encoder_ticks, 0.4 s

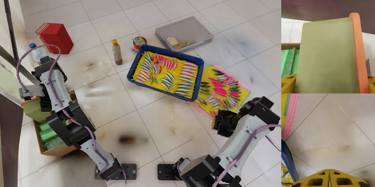R joints -47 79 74 -83 -16 59, 185 -285 199, 22 16 -96, -94 29 -17, 0. L joints 34 117 109 -76 -50 -83, 268 483 211, -37 67 -64, 87 49 0, 56. Camera -4 33 854, 46 0 -89, 1 -100 0
1510,2941,2889,1100,1871,2716,0,2435,3379,3286,1181,1483,1107,56

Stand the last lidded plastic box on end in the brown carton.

1510,2941,2889,1100,1871,2716,0,2440,3431,3214,1232,1490,1111,35
